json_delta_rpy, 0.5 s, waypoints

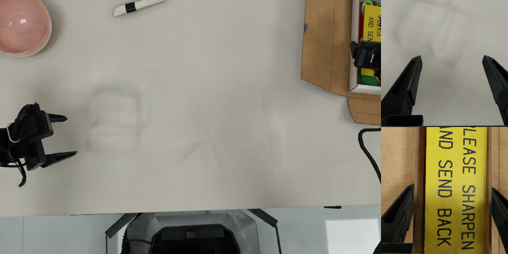R 527 -435 32, 65 -12 -75, -18 -98 0, 70. L 349 245 126, 18 -68 -71, -97 -26 1, 66. Camera 202 5 909, 19 -1 -98, -7 -100 0

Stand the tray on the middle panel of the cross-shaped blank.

{"right": {"position": {"x": -3.2, "y": 1.5, "z": -0.5}, "rotation": {"roll": 0.0, "pitch": 0.1, "yaw": 0.0}, "grip": 0.84}, "left": {"position": {"x": 0.0, "y": 0.0, "z": 0.1}}}
